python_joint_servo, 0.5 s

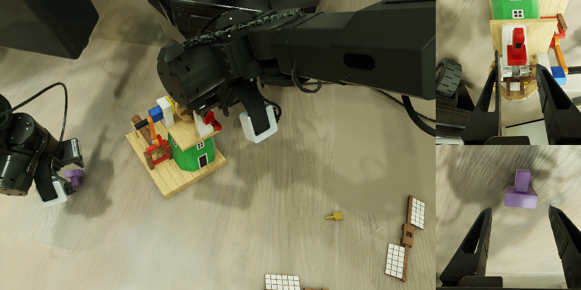R joints 19 101 -66 -5 -22 -23, 260 -242 59, -19 -9 -98, 54 -84 -3, 54. L joints -65 93 -46 -8 41 -84, 168 64 238, -19 -24 -95, 76 -65 1, 31. Camera 516 163 642, -56 -14 -82, -25 97 0
right.servo_j([0.327, 1.755, -1.146, -0.088, -0.381, -0.395])
right.gripper.move(0.054)
left.servo_j([-1.132, 1.615, -0.805, -0.142, 0.724, -1.462])
left.gripper.move(0.031)

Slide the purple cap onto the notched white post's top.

right.servo_j([0.319, 1.788, -1.091, -0.226, -0.400, -0.333])
left.gripper.move(0.032)
